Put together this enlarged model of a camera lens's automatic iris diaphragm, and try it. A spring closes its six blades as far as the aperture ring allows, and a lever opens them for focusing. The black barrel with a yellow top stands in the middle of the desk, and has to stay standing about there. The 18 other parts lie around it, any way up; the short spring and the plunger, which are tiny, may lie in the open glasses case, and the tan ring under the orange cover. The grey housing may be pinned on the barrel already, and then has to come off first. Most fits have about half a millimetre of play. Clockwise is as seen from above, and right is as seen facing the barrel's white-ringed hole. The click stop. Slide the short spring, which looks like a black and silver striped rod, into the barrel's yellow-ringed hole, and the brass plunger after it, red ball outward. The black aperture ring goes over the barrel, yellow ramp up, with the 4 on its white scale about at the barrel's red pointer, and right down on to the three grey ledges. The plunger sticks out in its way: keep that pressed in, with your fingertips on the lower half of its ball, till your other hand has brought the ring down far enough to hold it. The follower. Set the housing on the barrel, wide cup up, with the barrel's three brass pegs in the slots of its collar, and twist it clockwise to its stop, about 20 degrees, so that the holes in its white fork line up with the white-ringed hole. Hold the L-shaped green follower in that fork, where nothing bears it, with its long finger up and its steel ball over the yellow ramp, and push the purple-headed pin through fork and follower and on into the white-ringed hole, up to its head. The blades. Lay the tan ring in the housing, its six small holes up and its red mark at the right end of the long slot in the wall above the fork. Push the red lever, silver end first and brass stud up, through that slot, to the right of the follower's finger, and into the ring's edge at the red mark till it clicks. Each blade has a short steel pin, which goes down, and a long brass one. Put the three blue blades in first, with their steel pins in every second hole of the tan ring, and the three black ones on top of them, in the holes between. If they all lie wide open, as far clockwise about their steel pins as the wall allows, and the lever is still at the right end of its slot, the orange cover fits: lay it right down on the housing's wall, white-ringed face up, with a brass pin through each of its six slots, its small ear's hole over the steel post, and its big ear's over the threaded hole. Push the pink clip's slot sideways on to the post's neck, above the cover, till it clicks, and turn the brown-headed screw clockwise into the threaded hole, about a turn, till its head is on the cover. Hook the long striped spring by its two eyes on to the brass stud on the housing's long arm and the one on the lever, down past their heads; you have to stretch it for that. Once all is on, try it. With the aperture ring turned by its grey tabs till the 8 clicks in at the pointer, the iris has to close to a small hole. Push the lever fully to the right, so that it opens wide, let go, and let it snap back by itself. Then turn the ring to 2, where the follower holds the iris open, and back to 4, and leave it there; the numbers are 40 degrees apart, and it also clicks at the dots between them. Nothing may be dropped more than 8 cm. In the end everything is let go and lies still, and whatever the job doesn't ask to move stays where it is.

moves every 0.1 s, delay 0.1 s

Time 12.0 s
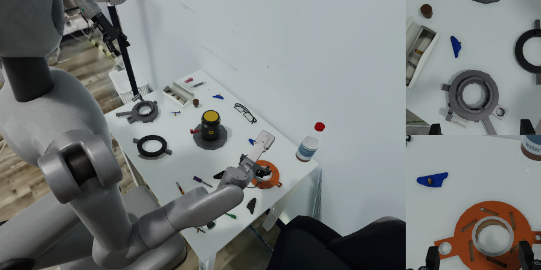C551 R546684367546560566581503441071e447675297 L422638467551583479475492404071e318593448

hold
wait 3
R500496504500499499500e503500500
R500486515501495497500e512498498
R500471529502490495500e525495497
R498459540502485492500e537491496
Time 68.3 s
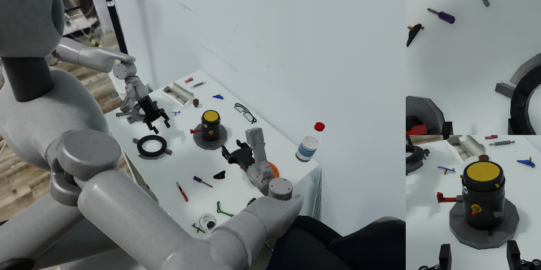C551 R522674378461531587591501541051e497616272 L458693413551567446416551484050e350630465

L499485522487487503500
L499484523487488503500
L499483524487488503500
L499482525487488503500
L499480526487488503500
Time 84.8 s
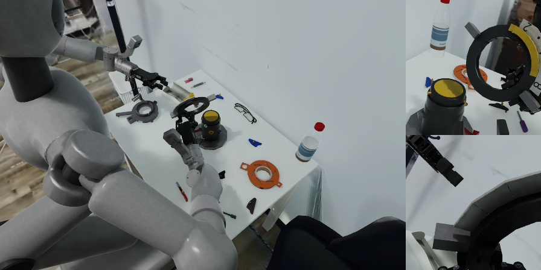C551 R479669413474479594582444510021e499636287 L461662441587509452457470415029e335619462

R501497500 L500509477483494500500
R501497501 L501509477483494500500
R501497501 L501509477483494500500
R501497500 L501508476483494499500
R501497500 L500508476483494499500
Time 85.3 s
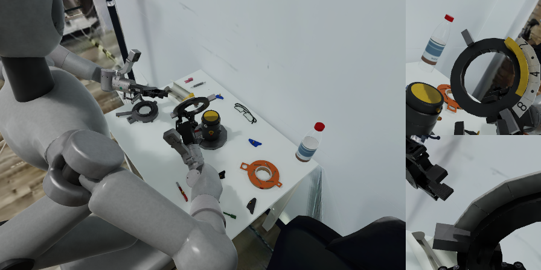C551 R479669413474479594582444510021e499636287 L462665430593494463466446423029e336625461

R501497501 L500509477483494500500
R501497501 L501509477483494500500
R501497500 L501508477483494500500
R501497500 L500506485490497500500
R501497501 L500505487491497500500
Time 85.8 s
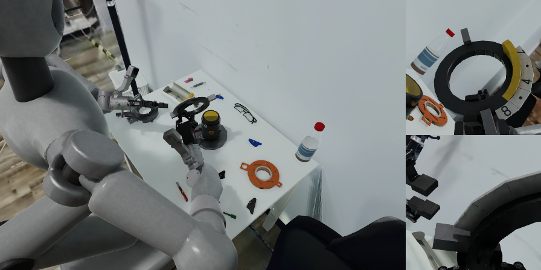C551 R479669413474479594582444510021e499636287 L463668420596484476473427438029e338636458

R501497501 L500505488490496500500
R501497500 L500506485490497500500
R501497500 L500504491494498500500
R501497501 L500504492495498501500
R501497501 L500504493494498501500
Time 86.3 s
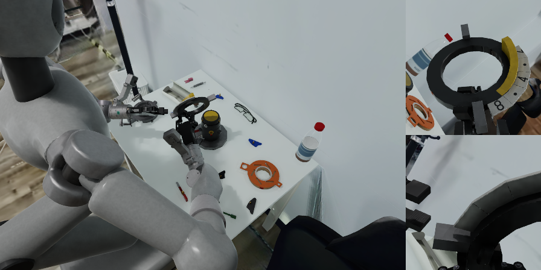C551 R479669413474479594582444510021e499636287 L463669415597481484475419447029e339642454

R501497500 L500503491494498500500e499511491
R501497500 L499503492495498500500e498511491
R501497501 L500502496495498500500
R501497501 L501502496495498500500
R501497500 L501501497497498499500
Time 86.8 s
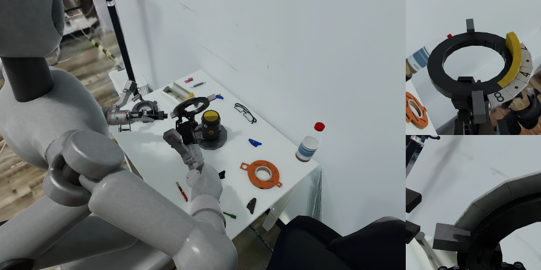C551 R479669413474479594582444510021e499636287 L463671412597480489477414454029e339646451

R501497500
R501497501
R501497501
R501497500
R501497500
R501497501
R501497501
R501497500
R501497500
R501497501
R501497501
R501497500
R501497500
R501497501 L507499499499500500495
R501497501 L513498498499500501495
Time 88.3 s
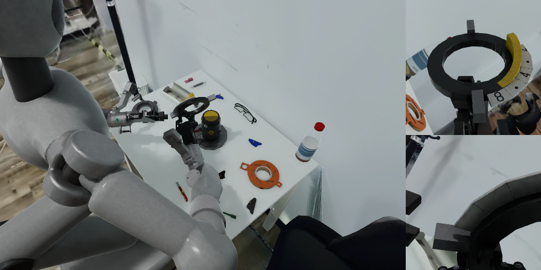C551 R479669413474479594582444510021e499636287 L464671411597479491477413456028e340648450

R501497500 L514496498
R501497500 L511495498
R501497501 L507496498
R501497501 L506498500500499500493
R501497500 L506498500500499500493
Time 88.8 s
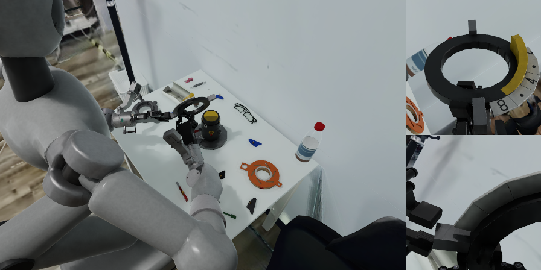C551 R479669413474479594582444510021e499636287 L469670410598480491478413457023e343650450

R501497500 L507497500500500500495
R501497501 L507498500
R501497501 L505498501
R501497500 L504498501
R501497500 L504498501
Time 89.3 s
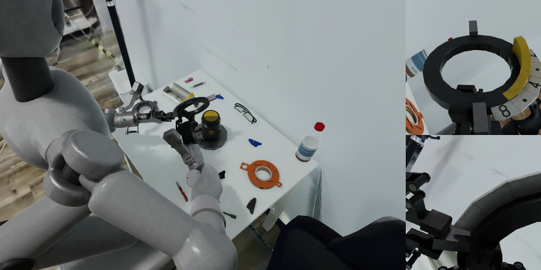C551 R479669413474479594582444510021e499636287 L471670409598480492479412457018e344651449

R501497501 L503498501
R501497501 L502499502
R501497500 L501499502
R501497500 L501498501
R501497501 L501498501
R501497501 L501498501
R501497500 L501498501
R501497500 L501498501
R501497501 L501498501
R501497501 L501498501
R501497500
R501497500
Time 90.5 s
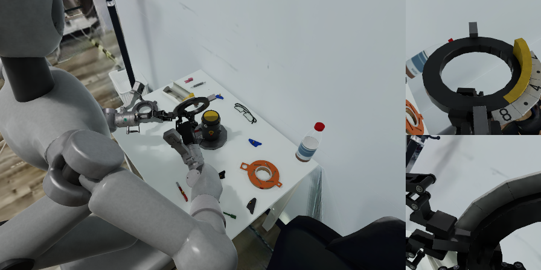C551 R479669413474479594582444510021e499636287 L472669410598480492479412457018e345652449

R501497501
R501497501
R501497500 L500500500500500500483
R501497500 L500500500500500500483
R501497501 L500500500500500500490
R501497501 L500500500500500500489
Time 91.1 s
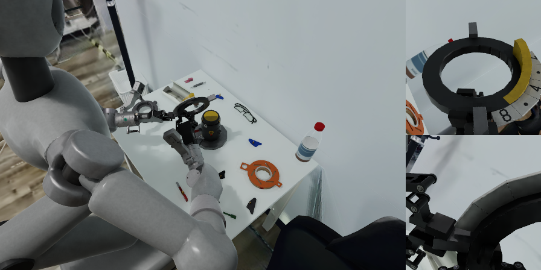C551 R479669413474479594582444510021e499636287 L472669410598480492479413457012e345652450

R501497501 L500500500500500500489
R501497501
R501497500
R501497500
R501498500
R501498500
R501498500
R501498500
R501498500
R501498500
R501498500
hold
R501499500500500500514
R501499500500500500506
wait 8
R501502495
R502503489
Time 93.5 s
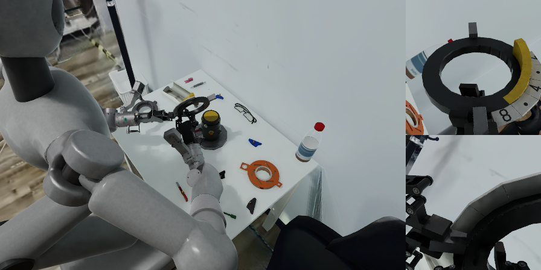C551 R479669412474478594582443510028e499635286 L472669410598480492479413457012e345652450

R503503491
R503503492
R503503491
R503503491
R502504492
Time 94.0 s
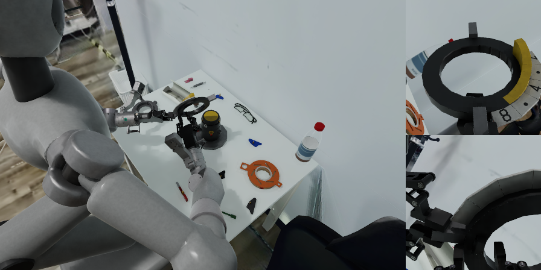C551 R480669408474478594582443510027e498634284 L472669410598480492479412457012e345652450

R502504493
R502505493
R502505493
R501505494
R501504497
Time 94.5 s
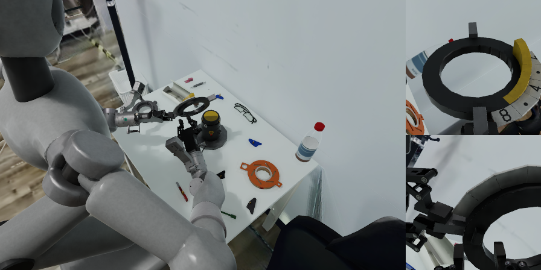C551 R481670405474478594582443510027e498633282 L472669410598480492479412457012e345652450

R500503498
R500502499
R500502499
R500502499
R500502499
R500502499
R500502499
R499502500
R499502500
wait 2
R511509501495502502479 L504503505507503500490
R523516502491504504479 L508505511514507500490
R529519506489504506488 L510506517517507501490
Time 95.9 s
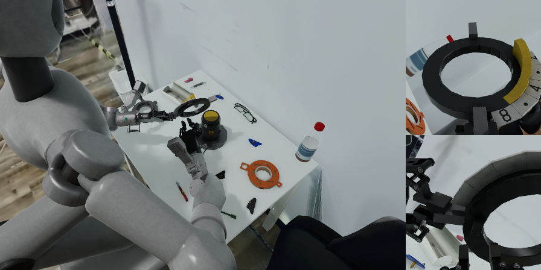C551 R484673405477482596584447511012e498633282 L473670410597481487477415452012e345651451

R528521510489504507500 L510504518516506501490
R517512508493502504500 L508502513510504500490
R514514507494501506500 L508502513511505500490
R520522507492503511500 L510504514516507501490
R520526505492503513500 L512504520518506500490
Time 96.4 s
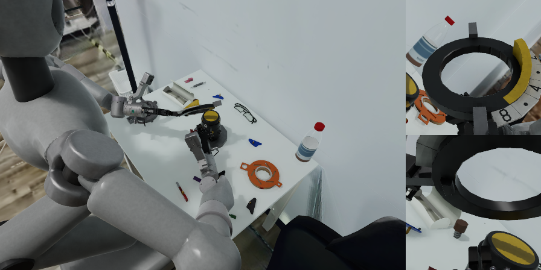C551 R496683408484496599591461513003e500632285 L477673415595488470471429436012e348645456

R517526503493502513500 L512503519517507500490
R514526502494501514500 L512504519517507501490
R512525500496501515500 L512502520517507500490
R510526498498501515500 L512502519517507500490
R508528496499500516500 L513503519517506500490
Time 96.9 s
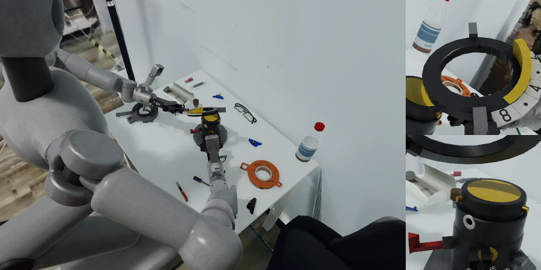C551 R505696408488503599599489512003e501635290 L481677422589501454461451422012e353641461

R503518498499500509500 L513502518516507500490
R499507501 L512503517516507500490
L512503517516507500490
L512505516516507501490
Re496504496 L509502511510504501490
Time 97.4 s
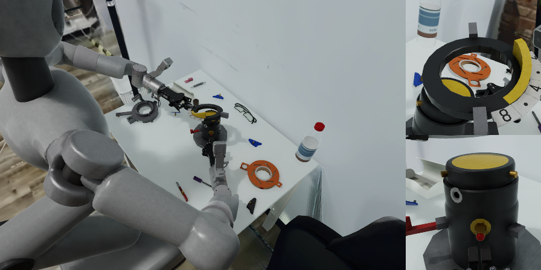C551 R507702408489502599599500511003e500639294 L486679430582517445449476417012e360638465

Re496505496 L507501509508503500490
L506504509510505501490
L508503510510504501490
L506501506505502500490
L504501504504502500490
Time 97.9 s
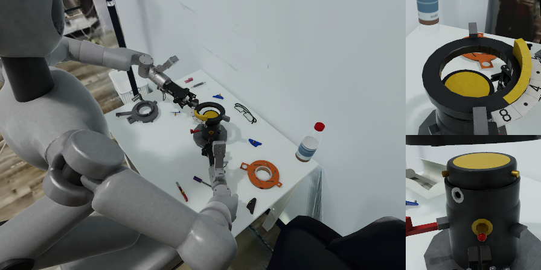C551 R506702408489502599599500511003e499640293 L490681435577527443443489418012e365635467

L504503505505502500490
L505501506506502500490
L504502506506502501490
L505502506505502501490
L504502505504502500490
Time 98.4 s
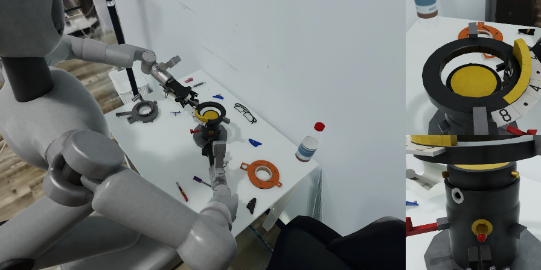C551 R506702408488502599599500512003e499640293 L491682437574534442439497420012e368634467

L503501503
Re497503497 L502500502
Re497503497
hold
hold
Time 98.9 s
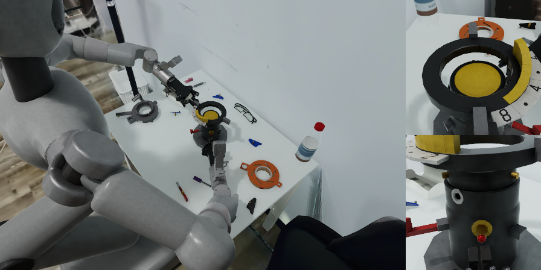C551 R506702408488502599599500512003e498641292 L492682438573535442438499421012e369634468

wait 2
L500502499
L500505498
L500505498
L500506499
L500506499501500499490
L499505499
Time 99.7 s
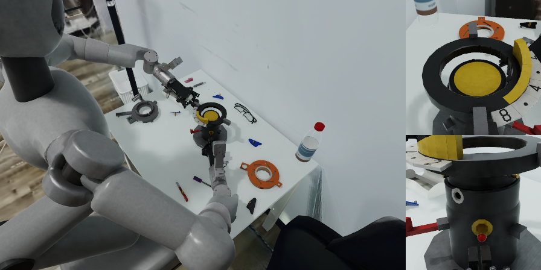C551 R506702408488502599599500512003e498641292 L492684437574535442438500421012e370635467

L499503499
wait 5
L500502500
L500503500
L500503500
L500503500
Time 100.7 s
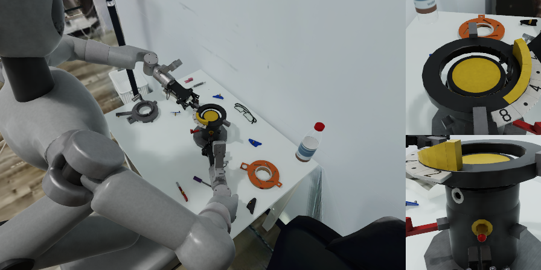C551 R506702408488502599599500512003e498641292 L492685437574535442438500421012e370635467

L500503500
L499503500
L499503500
L500503500
hold
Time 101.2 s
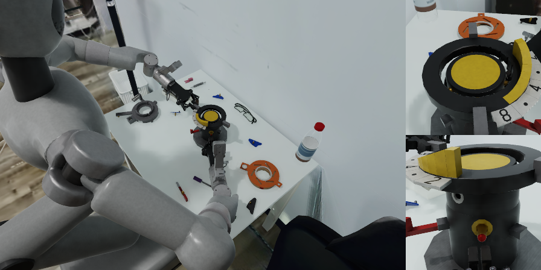C551 R506702408488502599599500512003e498641292 L492687437574535442438500421012e370636467

hold
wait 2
R500501504 L500502500
R500502508 L500503500
R500501508 L500503500
R500499506 L500503500
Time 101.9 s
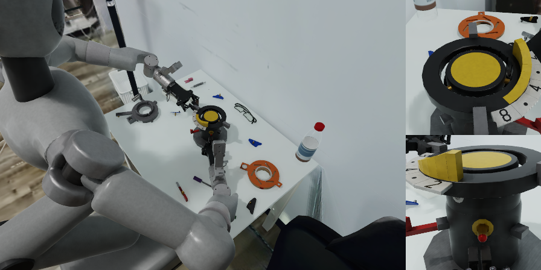C551 R506703409488503599599500512003e498642293 L492688437574535442438500421012e370636467

R501498505 L500504500
R502498506 L500505499
R501497505 L500504499
R501497505 L500504500
R501496504 L500505500
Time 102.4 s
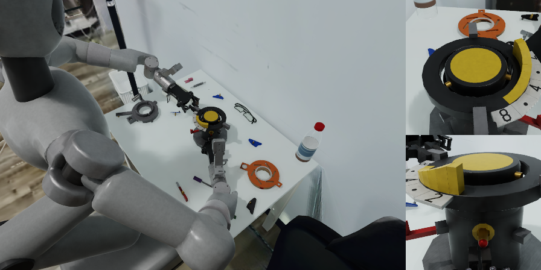C551 R506703411488503599599501512003e498642294 L492689437574535442438500421012e371637466

R501496505 L500505500
R501496505 L499504499499500501490
R501496504 L499502499
R500497503
R500497503
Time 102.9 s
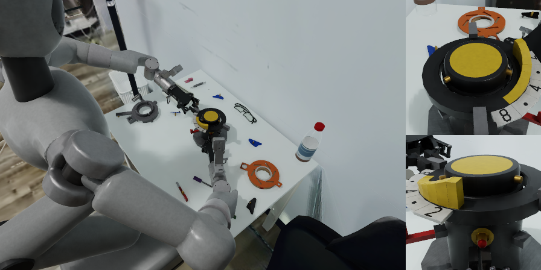C551 R506702412488503599599501512003e498642294 L492691437574535442438500421012e371638466

R500497503
R500497503
R500497503
R500497502
R500497502
R500497502
R500497502
R500497502
R500497501
R500498501
R500498501
R500498501
R500498501
R500498501
R500497500
R500497500
R500497500
R500497500
R500497500
R501497500
R501498500
R501503499
R499509496
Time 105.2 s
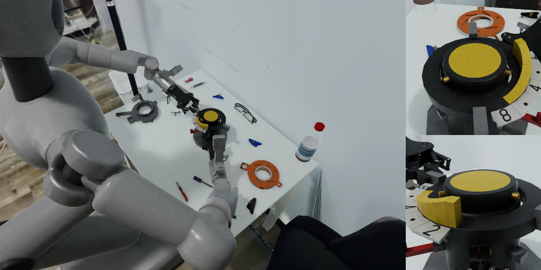C551 R506699413488500599599500512002e499641294 L492691437574535442438499421012e371638466

R499509496
R500508496
R500508496
R500508496
R499508496
R499508496
R500507497
R500507497
R500507499
R499507501
R499506503
R499505504
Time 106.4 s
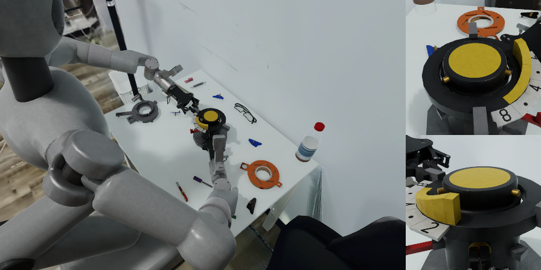C551 R506700413488501599599500512002e499642295 L492691437574535442438499421012e371638466

R499504504
R500504504
R500504502
R500503501
R500503501
